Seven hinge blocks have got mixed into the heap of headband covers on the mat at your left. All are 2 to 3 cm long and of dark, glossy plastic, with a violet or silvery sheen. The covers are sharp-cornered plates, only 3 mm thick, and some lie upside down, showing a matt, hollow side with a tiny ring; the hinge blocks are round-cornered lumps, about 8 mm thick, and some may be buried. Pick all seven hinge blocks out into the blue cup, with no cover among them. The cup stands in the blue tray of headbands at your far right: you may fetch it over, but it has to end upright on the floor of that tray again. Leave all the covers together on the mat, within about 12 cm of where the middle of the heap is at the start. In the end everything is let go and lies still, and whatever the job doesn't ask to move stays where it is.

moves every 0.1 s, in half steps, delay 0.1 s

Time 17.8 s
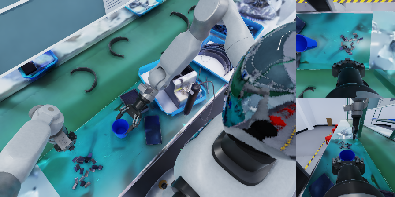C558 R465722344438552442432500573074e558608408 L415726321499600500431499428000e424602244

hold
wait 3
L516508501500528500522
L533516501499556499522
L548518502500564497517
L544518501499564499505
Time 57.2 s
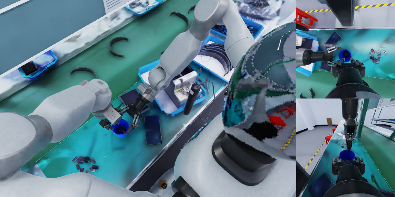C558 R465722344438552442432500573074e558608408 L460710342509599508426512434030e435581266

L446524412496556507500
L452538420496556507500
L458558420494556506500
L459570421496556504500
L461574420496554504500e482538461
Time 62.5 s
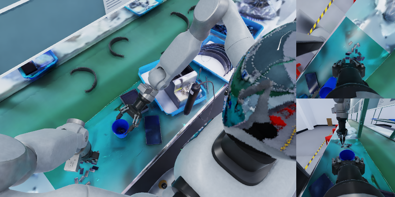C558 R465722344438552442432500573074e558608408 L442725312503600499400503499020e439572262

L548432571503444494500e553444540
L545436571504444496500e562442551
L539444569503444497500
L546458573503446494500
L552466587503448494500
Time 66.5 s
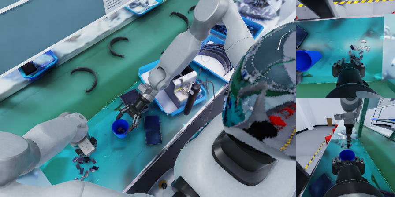C558 R465722344438552442432500573074e558608408 L433738320500600500427500431027e430588265

L483502480
L484500482
L484500482
L483502480
L490502487
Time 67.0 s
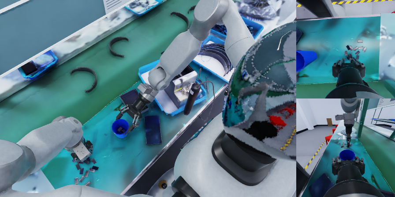C558 R465722344438552442432500573074e558608408 L429738316500600500427500431027e430589262

L497502494
hold
hold
L503500497
L503500497
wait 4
L497500500500480500492
L496502501500462500492
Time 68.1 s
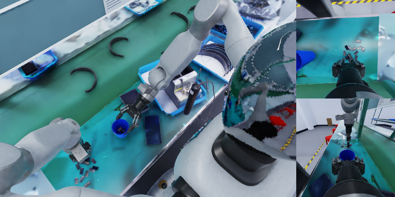C558 R465722344438552442432500573074e558608408 L428738315501600499432500427024e429589261

L493504504500476503494
L496506504
L499508501
L497508503
L499504504
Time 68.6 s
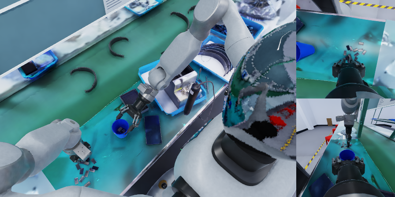C558 R465722344438552442432500573074e558608408 L428740315500600499440500420019e429590262

L499500504
L499500504
L499500504
L499500504
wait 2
L499500501500500500489
L500500500500500500489
L500500500500500500494
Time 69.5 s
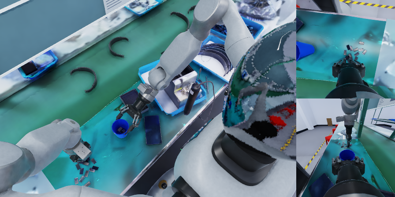C558 R465722344438552442432500573074e558608408 L427740315500600499440500420010e429590262

hold
hold
hold
L501488499
L500476500
L500454500
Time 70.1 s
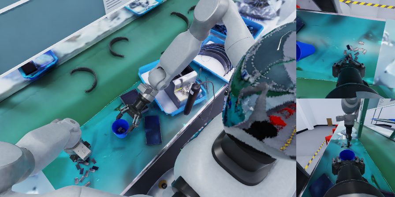C558 R465722344438552442432500573074e558608408 L427738316500600500440500420010e430588261

L500438497
L500460497
L501490496
L503502491
L500502494
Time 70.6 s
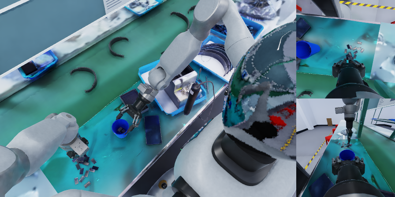C558 R465722344438552442432500573074e558608408 L427730316500600500440500420010e431583258

L500500494
hold
hold
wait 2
L531474522503500497500
L561446543506502494500
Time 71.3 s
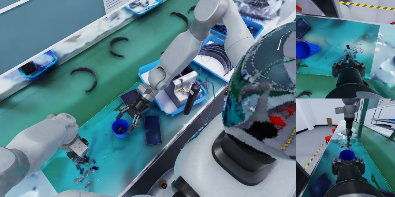C558 R465722344438552442432500573074e558608408 L430728316501600499441500419010e432582258

L582428562508504494500
L584426562506504494500
L590434565506504494500
L593440568508504494500e517480520
L599466568508504494500e510496535
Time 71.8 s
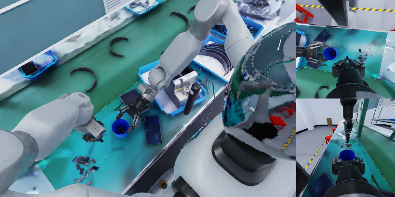C558 R465722344438552442432500573074e558608408 L452711332507600505440509421010e437575263

L604488573508504494500
L580538553504504496500
L550574537
L523576517
L511556511e486546531
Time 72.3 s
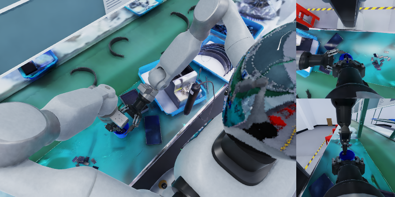C558 R465722344438552442432500573074e558608408 L469720343511599509439513422010e438579275

L502528507e487528510
L503508506
L499498507
L499498504
L499498504
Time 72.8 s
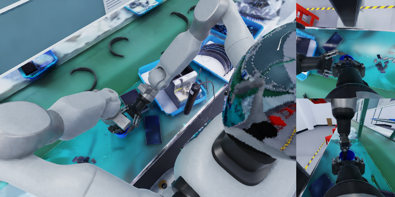C558 R465722344438552442432500573074e558608408 L469724344510599509439513422010e437584279

L499500504
L500500503
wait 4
L500498500500500500506
L500496500500500500506
L497470497500500500505
L494446494
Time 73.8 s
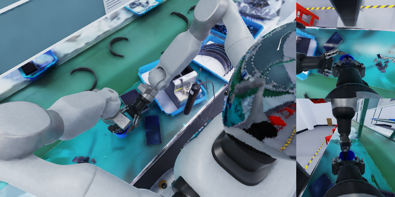C558 R465722344438552442432500573074e558608408 L469722344510599509439513422015e437582276

L469434489
L444434477497502503500
L415458467494500506500
L402480469494498506500
L395484465492498509500e488504455
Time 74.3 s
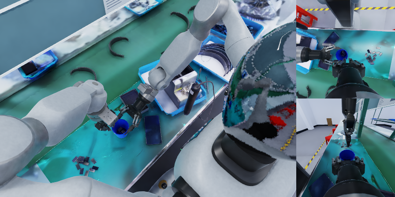C558 R465722344438552442432500573074e559608408 L454709338508600506437509423015e437575265

L395472468492498511500e492500462
R507476518 L415470476493498510500
R516450535500502500490 L428474480493498507500
R524418562503508500490 L460486489
R534400572503508500490e613438504 L483494497
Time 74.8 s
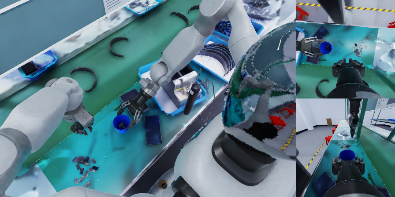C558 R468713350437553443433500574074e568602408 L434704332501600500438500422015e436575258

R538394584501508501490e629448499
R540396589500510503490
R545410600499514501490 Le494508492
R550422607499514501490 Le494508492
R554440617501520501490
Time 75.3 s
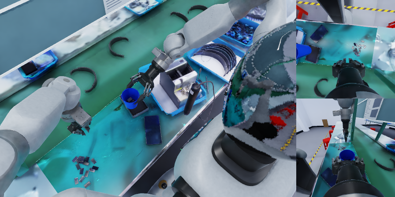C558 R480689373433553448439501580074e597592406 L434703332501600499438500422015e436575257

R556450624501524501490e621516476
R563462622500522500490e613532476
R561468626501522501490
R568474625501522501490
R577478622501522501490
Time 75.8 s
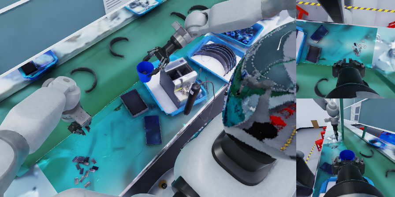C558 R496680404424553462456501590074e624598399 L434703332501600499438500422015e436576257

R585482616501524501490e593562462
R591484610501526501490e598582456
R596484602500530503490
R599486596500530503490
R597484586499530507490
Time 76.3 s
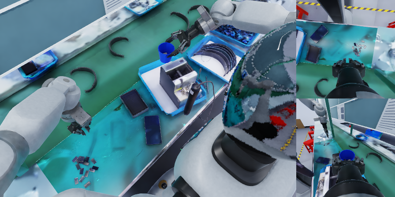C558 R522680430420556480476500597074e646621387 L434703332501600499438500422015e435576257

R603478589499532510490e529658427
R612486583500532506490 Le493508493
R617500580500532503490 Le493510493
R619518573500534503490
R620532572499534501490e523522447
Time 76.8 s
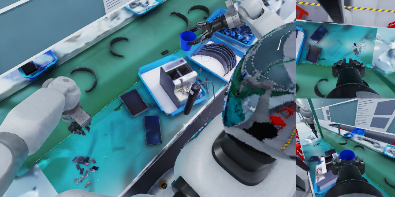C558 R550679451415553504504499600074e654653371 L434703332501600499438500422015e435577256

R613554559497532500490e522512452
R610572556499530499490
R600596544499528499490
R591604541500530500490
R567616526499526501490
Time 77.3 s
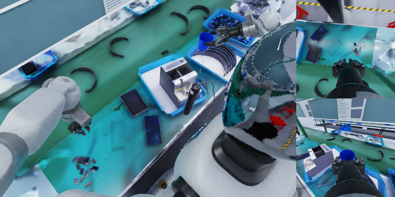C558 R576698464419552527531499595074e657660359 L434703332501600499438500422015e435577256

R548624516497520500490
R523604505497512500490e493522487
R507580501497506500490
R500552500500504500490
R501536501
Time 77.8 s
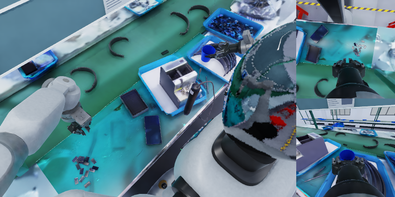C558 R582721467422553535541500591074e656667354 L434703332501600499438500422015e435577256

R500524500
R501518501
R501510501 Le494508494
Le494508494
hold
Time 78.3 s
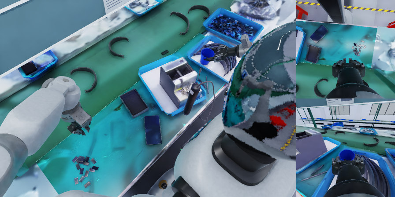C558 R582725466422553535541500591074e655668354 L434703332501600499438500422015e434578256

hold
hold
hold
R500500500500500500525
R500500500500500500525
R500500500500500500520
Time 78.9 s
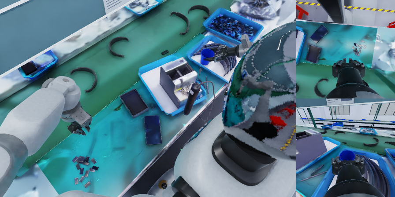C558 R582725466423553535541500591091e655668354 L434703332501600499438500422015e434578256

R500500500500500500506
hold
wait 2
R515480493
R530460487
R544436481
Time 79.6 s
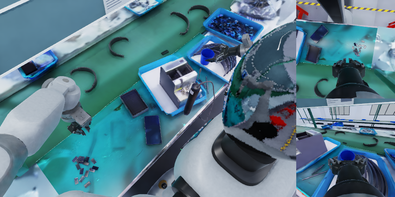C558 R585722465423553535541499591097e656667352 L434703332501600499438500422015e434578256

R548424477
R548416479
R545414480
R525448488
R507484496
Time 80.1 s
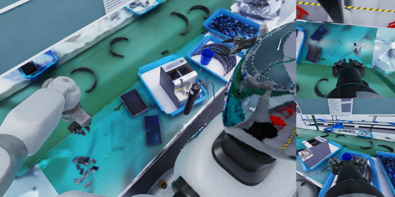C558 R596703461423553536541499591097e661662346 L434703332501600499438500422015e434578256

R499500496
hold
hold
hold
hold
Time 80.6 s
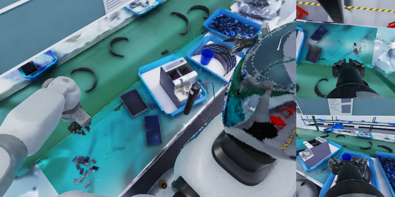C558 R596703461423553535541499591097e661661346 L434703332501600499438500422015e434578256

hold
hold
hold
hold
hold
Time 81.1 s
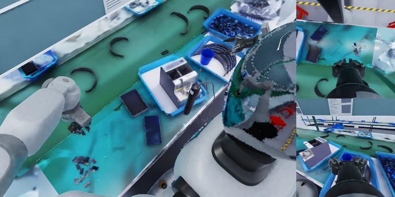C558 R596703461423553535541500591097e662661346 L434703332501600499438500422015e434578256

hold
hold
hold
hold
hold
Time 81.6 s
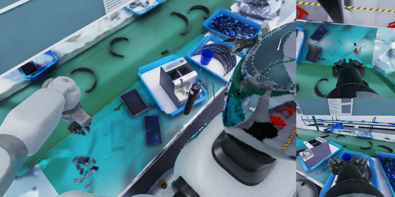C558 R596703461423553535541500591097e662661346 L434703332501600499438500422015e434578256

done
